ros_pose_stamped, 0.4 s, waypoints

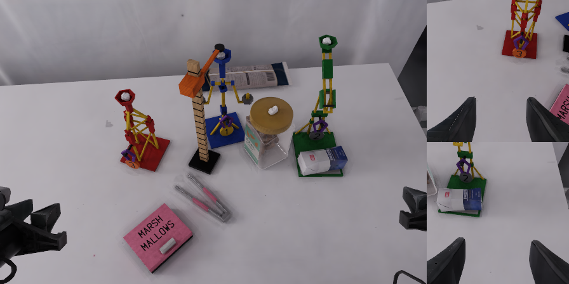R 232 -330 206, 79 2 -61, 4 -100 1, 54. L 235 296 216, 78 -14 -61, -19 -98 -2, 39. Camera 3 5 707, 58 1 -82, -4 -100 -4
right_pose: {position: {x: 0.2324, y: -0.3302, z: 0.2065}, orientation: {x: -0.898, y: -0.019, z: -0.441, w: 0.004}}
right_gripper: {position: 0.0542}
left_pose: {position: {x: 0.2349, y: 0.2960, z: 0.2161}, orientation: {x: 0.893, y: -0.091, z: 0.441, w: 0.031}}
left_gripper: {position: 0.0387}

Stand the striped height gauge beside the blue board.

right_pose: {position: {x: 0.2313, y: -0.3278, z: 0.2055}, orientation: {x: -0.899, y: -0.023, z: -0.438, w: 0.008}}
right_gripper: {position: 0.0543}
left_pose: {position: {x: 0.2334, y: 0.2942, z: 0.2133}, orientation: {x: 0.893, y: -0.088, z: 0.439, w: 0.040}}
left_gripper: {position: 0.0392}
